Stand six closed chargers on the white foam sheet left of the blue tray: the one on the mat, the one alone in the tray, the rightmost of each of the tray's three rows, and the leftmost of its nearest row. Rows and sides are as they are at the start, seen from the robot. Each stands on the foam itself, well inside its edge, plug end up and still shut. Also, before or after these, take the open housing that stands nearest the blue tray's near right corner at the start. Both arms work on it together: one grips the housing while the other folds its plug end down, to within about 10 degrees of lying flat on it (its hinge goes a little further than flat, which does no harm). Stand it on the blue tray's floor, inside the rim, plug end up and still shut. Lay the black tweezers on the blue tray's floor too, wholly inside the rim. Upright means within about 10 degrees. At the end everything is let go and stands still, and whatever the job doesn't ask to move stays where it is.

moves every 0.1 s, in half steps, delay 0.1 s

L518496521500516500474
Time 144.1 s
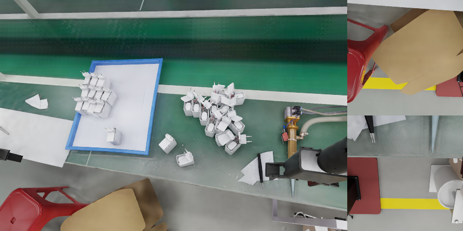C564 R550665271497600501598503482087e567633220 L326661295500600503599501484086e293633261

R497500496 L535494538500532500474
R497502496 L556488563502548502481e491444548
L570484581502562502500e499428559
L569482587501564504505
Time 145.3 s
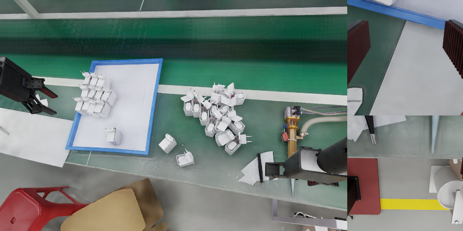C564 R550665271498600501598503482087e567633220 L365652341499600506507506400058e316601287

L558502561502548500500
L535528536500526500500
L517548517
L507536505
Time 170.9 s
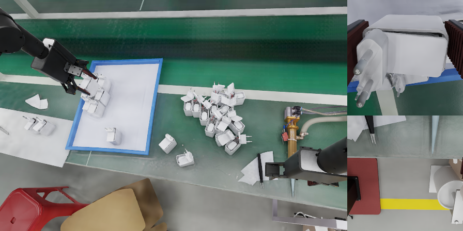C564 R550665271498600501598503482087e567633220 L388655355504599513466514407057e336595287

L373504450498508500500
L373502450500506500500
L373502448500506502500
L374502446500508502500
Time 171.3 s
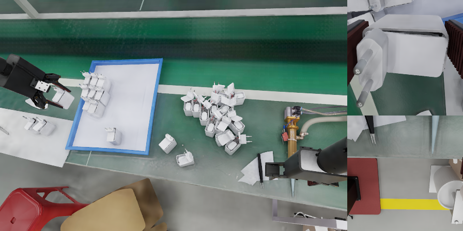C564 R550665271498600501598503482087e567633220 L363656344504599512461513409057e310605284

L376502447500508500500
L374502448498506500500
L374502446498506500500
L376502447500506502500
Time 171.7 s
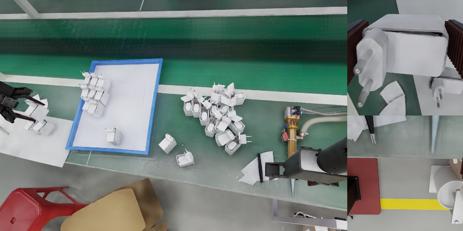C564 R550665271498600501598503482087e567633220 L338656333506599511455512412057e287610275

L372502446500506502500
L376504446498506500500
L378502447498506500500
L403534459
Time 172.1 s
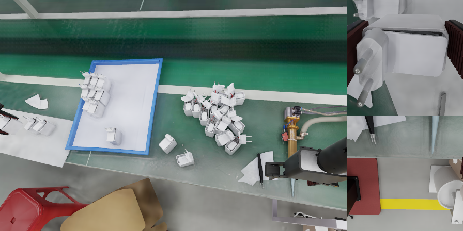C564 R550665271498600501598503482087e567633220 L313656322506599510450512414057e269611261

L429562470500500502500
L462588481
L484602491
L495602493
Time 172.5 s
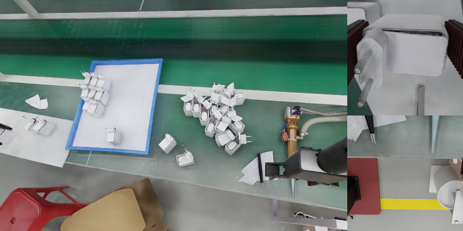C564 R550665271498600501598503482087e567633220 L304672319505599511449512415057e260615249

L497596492
L497572494
L499548494
L500522498
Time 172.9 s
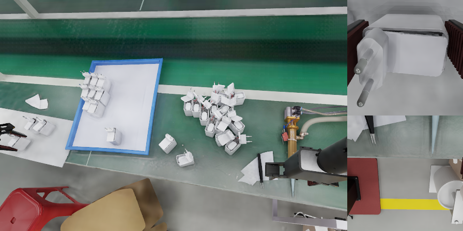C564 R550665271498600501598503482087e567633220 L304687318505599510449512415057e260621243

L500506500
hold
hold
L500502500500500500514
L500502500500500500513
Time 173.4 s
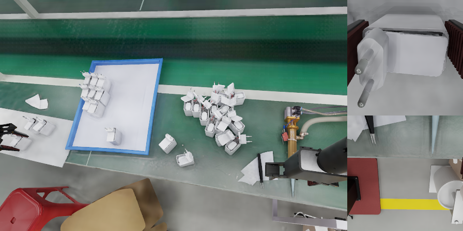C564 R550665271498600501598503482087e567633220 L304687318506599511449512415059e261621242

L500502500500502500511
hold
hold
hold
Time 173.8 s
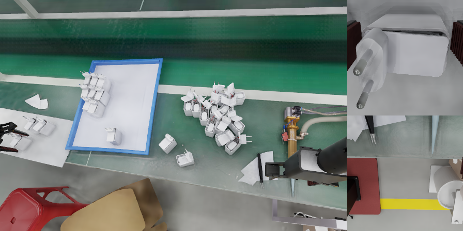C564 R550665271498600501598503482087e567633220 L304688318506599511449512415068e260620243

L500468500
L500434500
L501398504
L501378504
L533398524502496500495
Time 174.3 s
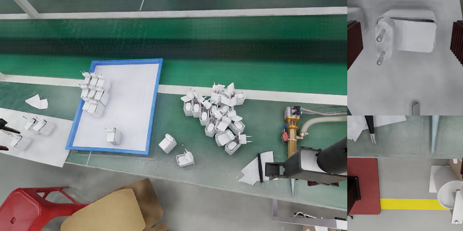C564 R550665271498600501598503482087e567633220 L303670317505599509449511415068e262616250

L563428543504494499495
L592456558506494497495
L612470569508490497500
L621480573508490497500
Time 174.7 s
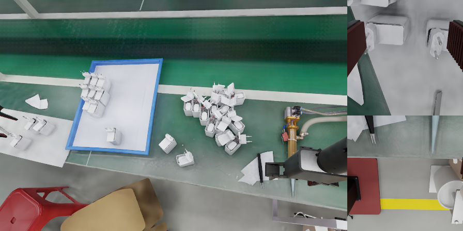C564 R550665271498600501598503482087e567633220 L317660326506599512454514412063e269611262

L621482573508492497500
L623486573508490497500
L623484571508490497500
L623486571508490499500
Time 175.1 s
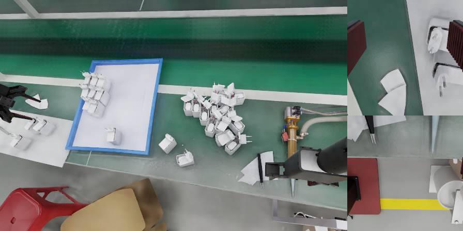C564 R550665271498600501598503482087e567633220 L341657341506598518462519409063e289610276

L623486571508490499500
L621486569506492497500
L621486569506490497500
L623486571506488497500
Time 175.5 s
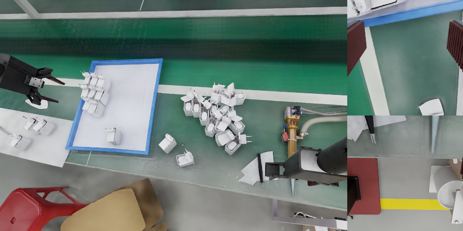C564 R550665271498600501598503482087e567633220 L368655358506597524471524407063e314604285

L625486571508490497500
L614492565508490497500
L605498562506490497500
L569522544
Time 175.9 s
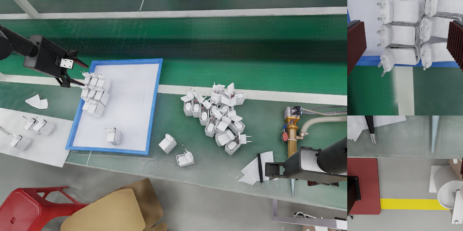C564 R550665271498600501598503482087e567633220 L391654372506596528480529406063e335596288

L536540528
L510530510
L502508502
hold
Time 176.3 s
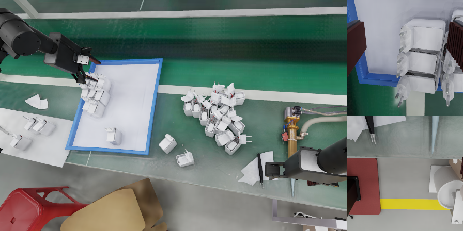C564 R550665271498600501598503482087e567633220 L395659376506596529480529406063e344592287

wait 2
L485518509498500500493
L471538518498500500493
L475552521498500500486
L481564520498500500486
